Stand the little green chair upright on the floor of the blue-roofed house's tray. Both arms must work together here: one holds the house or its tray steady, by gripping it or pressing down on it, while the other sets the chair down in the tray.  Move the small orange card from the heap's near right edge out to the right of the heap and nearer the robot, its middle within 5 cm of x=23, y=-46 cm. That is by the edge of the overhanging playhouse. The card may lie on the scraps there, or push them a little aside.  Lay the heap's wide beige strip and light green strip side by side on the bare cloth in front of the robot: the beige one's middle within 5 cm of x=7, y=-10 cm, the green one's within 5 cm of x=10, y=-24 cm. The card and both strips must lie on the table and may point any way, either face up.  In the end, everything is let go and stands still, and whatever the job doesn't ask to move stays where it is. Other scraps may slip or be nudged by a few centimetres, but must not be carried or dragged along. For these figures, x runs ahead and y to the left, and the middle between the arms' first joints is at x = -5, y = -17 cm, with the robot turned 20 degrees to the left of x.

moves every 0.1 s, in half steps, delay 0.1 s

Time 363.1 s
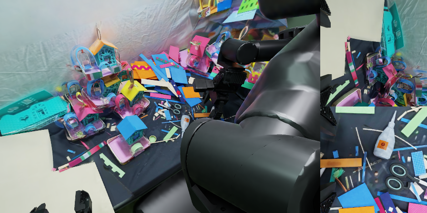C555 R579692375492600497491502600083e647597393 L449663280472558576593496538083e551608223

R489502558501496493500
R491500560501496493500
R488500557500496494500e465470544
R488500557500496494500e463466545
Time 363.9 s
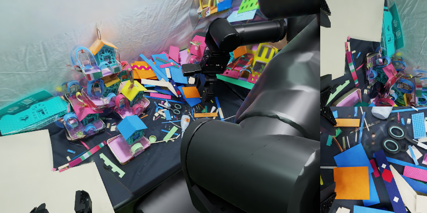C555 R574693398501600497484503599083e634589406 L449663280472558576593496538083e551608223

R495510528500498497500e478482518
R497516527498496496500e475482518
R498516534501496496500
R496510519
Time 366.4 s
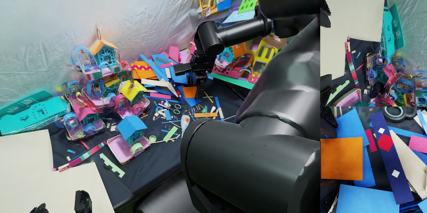C555 R571704411507600496480505598077e622587410 L449663280472558576593496538083e551608223

R501496499
R503496497
R503494497
R501494501
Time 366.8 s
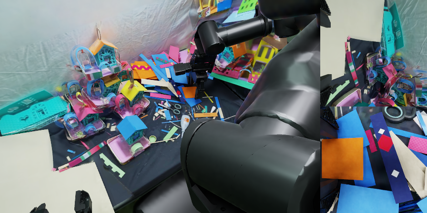C555 R572703410507600496480505598074e622587410 L449663280472558576593496538083e551608223

R500492503
R499492501
R504492496e502488507
R508490494e504486507
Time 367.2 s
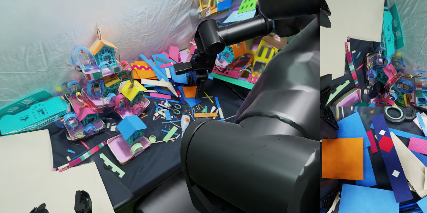C555 R572702410507600496480506598073e623586410 L449663280472558576593496538083e551608223

R510490495
R510492493
R511492491
R511492491
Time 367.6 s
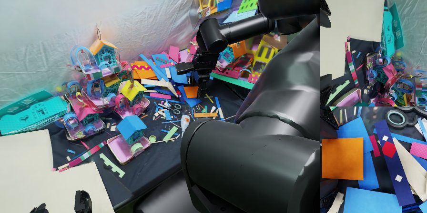C555 R573701409507600496480505598073e624584411 L449663280472558576593496538083e551608223

R505496494
hold
hold
hold
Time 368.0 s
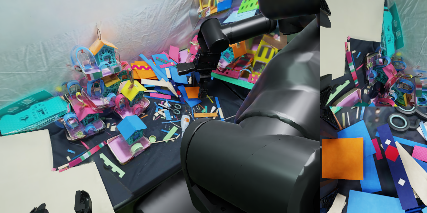C555 R574700408507600496480505598073e625584411 L449663280472558576593496538083e551608223

R521492492503486497500
R539484484507470493500
R547480473507464493500
R543480472507464493500
R549482474505466491500
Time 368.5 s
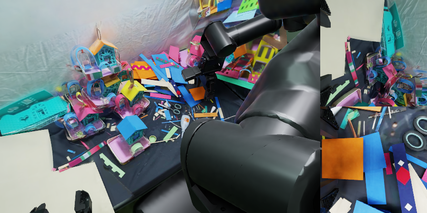C555 R580697406510599502465502594073e627581412 L449663280472558576593496538083e551608223

R546482474505466491500
R550484478505466491500
R552488477505466491500
R556492481505468491500
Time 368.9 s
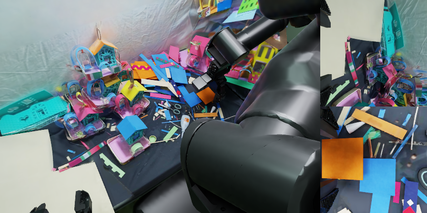C555 R589694402514598510443500582073e629577413 L449663280472558576593496538083e551608223

R556494481504472493500
R560496485504474493500
R560498488504472493500
R560500488505472491500
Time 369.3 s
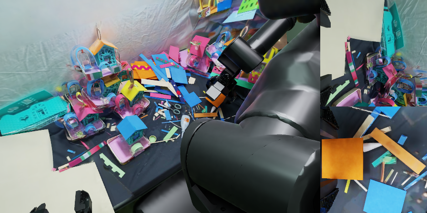C555 R600693400515597519425499566073e632574414 L449663280472558576593496538083e551608223

R560502488504474493500
R549514494503480494500e489494506
R541528500503484494500e483502503
R523530508503492497500
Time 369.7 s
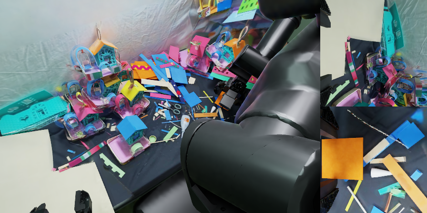C555 R611694399515596524415500553073e631572415 L449663280472558576593496538083e551608223

R514530508
R504518504500500500509
R499504501500498500509
R497498500500500500508
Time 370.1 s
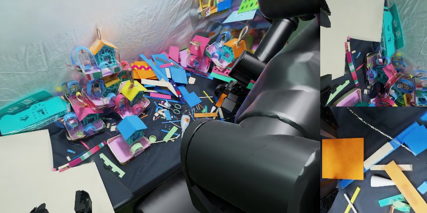C555 R613699400516595526414501551074e630574415 L449663280472558576593496538083e551608223

hold
R496472493
R492446485
R492460488
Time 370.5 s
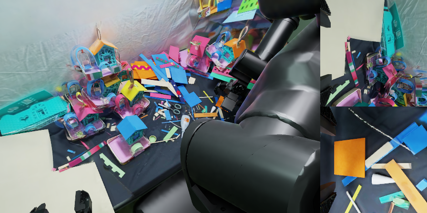C555 R613697400516595526414500551083e630573415 L449663280472558576593496538083e551608223

R497486494
R504498498
hold
hold
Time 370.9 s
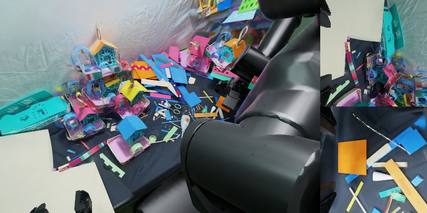C555 R611692398515595526414500551083e631571416 L449663280472558576593496538083e551608223

hold
hold
R484488496500500500460 L522506512494510500460
R467478494500500500460 L540512524487518502460
R454474493499498501460 L552514532486524503461e494462454
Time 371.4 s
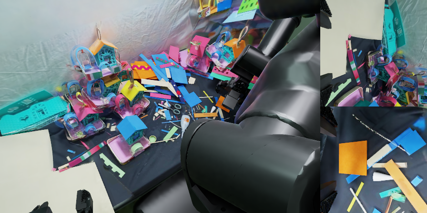C555 R611690398517595526414501552073e630571416 L452664281474560576594497534073e551607222

R453474495499498501472 L552514532486524503474e487456444
R453474495501500501489 L558518529484526499490
R452474496 L558516532486524501500
R452478493 L555514532485524502500
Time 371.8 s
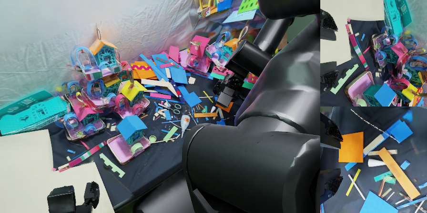C555 R602685396516595526414501551039e625571417 L462667288485567572598502518040e549600214

R452478496 L556516531485524502500e476468464
R450480498499502504500 L553514531487524502500e469468466
R449482502499506507500 L558516529486524501500
R449486505499510510500 L555516529486524501500
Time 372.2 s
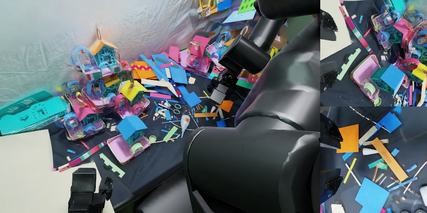C555 R593681395516596524415501552038e620572417 L472670293495575567600504502040e545596209

R442488509501514514500 L555512532486524501500
R446490508499518516500 L553514531485524502500
R447492510499518516500 L555514532487524502500
R448494512499518516500 L554514533487524502500
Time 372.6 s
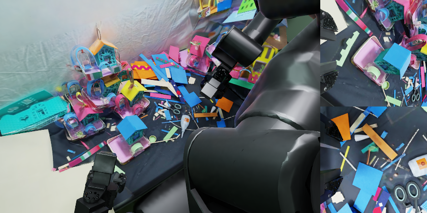C555 R583679395509597522421494561038e620573417 L483674299505581558599505485040e539594207

R450496513499516516500 L554512533487524502500
R451496512499516516500 L555510535487524502500
R449498510498518514500 L554512533486524501500
R448498509498518514500e496512496 L554512536487524502500
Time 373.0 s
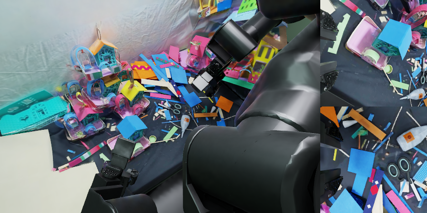C555 R573678397502598520429487569038e622576415 L493677304512587548595504469040e531596207

R448496512499516516500e491508497 L549510538487524502500
R444496513499516516500 L552508538487524502500
R448496512498518514500 L550508541487524502500
R448496509498518514500 L551508542487524505500
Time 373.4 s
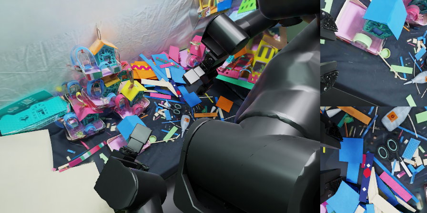C555 R565677399495598520438482576038e622578414 L502679310517591538590502456040e521599211

R447496510499516516500 L545508542489524509500
R448498509498516514500e487506499 L548508542490522510500
R451498509498518514500e485500502 L545508542490522510500
R444494519499518516500 L548506545492522509500
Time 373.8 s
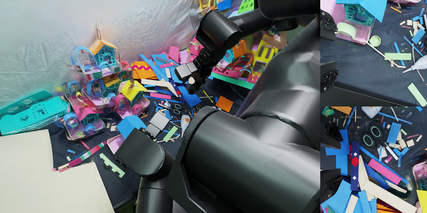C555 R553677400487597518451478584038e620582413 L512682318516595525581502441040e512607224

R447496516499516516500 L544506547492520512500
R449496510498516514500 L544508547492520512500
R451498509498518514500 L543506548490522510500
R448496512499518516500e483502501 L539508550489522512500
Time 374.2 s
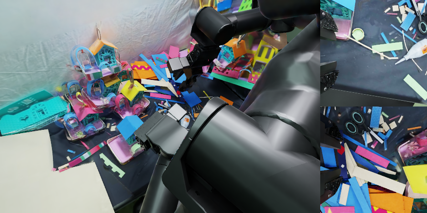C555 R543676402479596520464474589038e618584412 L521683326512598516571503430040e509615238

R449498510498518514500e483496503 L534508551491522513500
R451500517499516513500 L526514554491524513500
R451502514498516514500 L516518556489526515500
R457508511498516514500 L500520552489522515500
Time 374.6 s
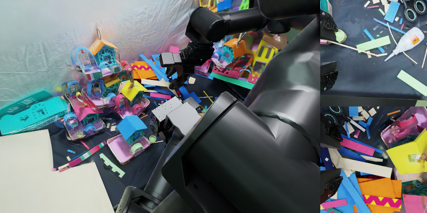C555 R533675404472594521477472593038e615585411 L527686336505600507559502419040e509620255

R465510508498514511500 L493518543492518512500
R473510508500512508500 L488516533493514510500e482496552
R483506506500508506500 L494508519496508504500e480494533
R487508502499506504500 L492506514499508504500
